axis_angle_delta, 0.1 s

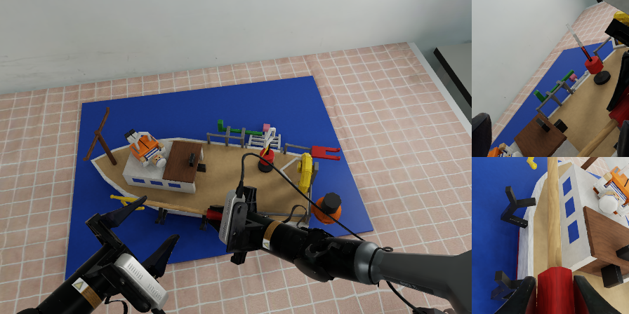R 286 11 139, 63 64 -44, 74 -31 60, 21. L 249 112 242, 68 -71 -20, -66 -46 -60, 77. Camera 14 24 779, 53 -10 -84, -19 -98 0

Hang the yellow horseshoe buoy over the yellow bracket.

right position: 0.0 -0.1 -1.6; rotation: -0.46 0.75 0.48 1.4; gripper: 0.0
left position: 0.0 0.0 0.0; rotation: -0.74 0.57 -0.35 0.1; gripper: 7.8
